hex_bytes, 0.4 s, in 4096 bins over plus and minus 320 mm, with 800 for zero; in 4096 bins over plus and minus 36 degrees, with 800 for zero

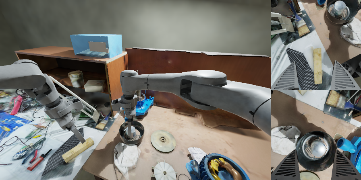R -36 550 495, -1 100 5, -6 -5 100, 119. L -318 521 409, 13 98 12, 71 0 -70, 119. Base. Camera 651, 0 50 87, 100 0 0

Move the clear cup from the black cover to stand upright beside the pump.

7C285B87A8997D398302080080080080080080001E800800800
